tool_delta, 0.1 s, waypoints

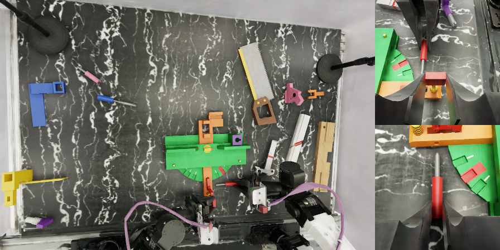R 300 704 -259, -87 50 -3, -2 3 100, 13. L 191 629 -290, 98 21 4, 4 -1 -100, 25. Camera 723, 18 98 -7, 98 -18 0

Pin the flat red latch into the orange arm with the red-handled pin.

R500500500500500500487 L495500500500500500475
